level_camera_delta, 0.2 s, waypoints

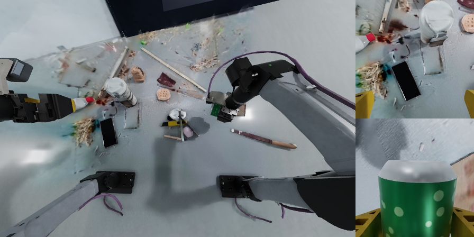R 201 450 166, -7 100 -3, 37 6 93, 61. L -362 254 122, 2 88 48, 100 0 -5, 93. Camera 571, -2 96 28, 100 2 0

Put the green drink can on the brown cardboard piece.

R534488517505493504496 L500500500
